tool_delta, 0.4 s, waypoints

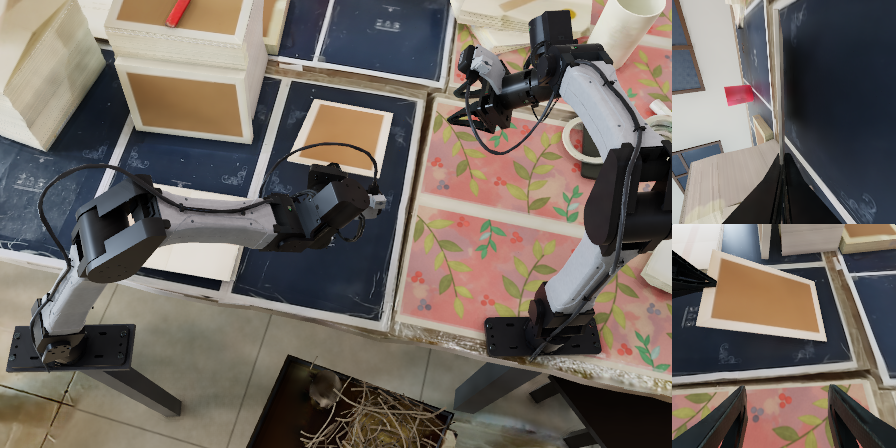R 227 837 629, -74 65 19, 26 1 97, 58. L 9 922 550, 17 41 89, -9 91 -40, 2. Camera 1026, 1 90 43, 100 -1 0

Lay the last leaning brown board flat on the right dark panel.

R500500500500500500501 L502504504502500500515
